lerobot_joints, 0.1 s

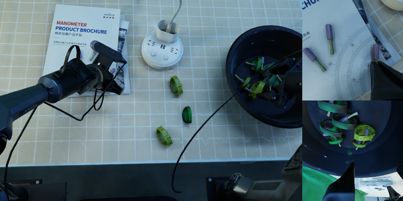R joints -37 91 -62 30 66 68, 292 -394 135, 30 33 -89, -86 51 -10, 78. L joints -41 103 -61 11 28 -14, 330 60 54, 35 -20 -91, -52 -85 -1, 5. Camera 5 -1 851, 31 -8 -95, -1 -100 9
{"right_j1.pos": -37.4, "right_j2.pos": 91.1, "right_j3.pos": -61.7, "right_j4.pos": 30.2, "right_j5.pos": 66.0, "right_j6.pos": 68.0, "right_grip.pos": 78, "left_j1.pos": -41.3, "left_j2.pos": 103.3, "left_j3.pos": -60.5, "left_j4.pos": 10.8, "left_j5.pos": 27.5, "left_j6.pos": -14.0, "left_grip.pos": 5}

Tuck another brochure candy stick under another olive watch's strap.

{"right_j1.pos": -28.8, "right_j2.pos": 77.8, "right_j3.pos": -50.4, "right_j4.pos": 31.3, "right_j5.pos": 64.5, "right_j6.pos": 64.4, "right_grip.pos": 79, "left_j1.pos": -41.2, "left_j2.pos": 103.3, "left_j3.pos": -60.5, "left_j4.pos": 10.4, "left_j5.pos": 28.2, "left_j6.pos": -13.6, "left_grip.pos": 0}
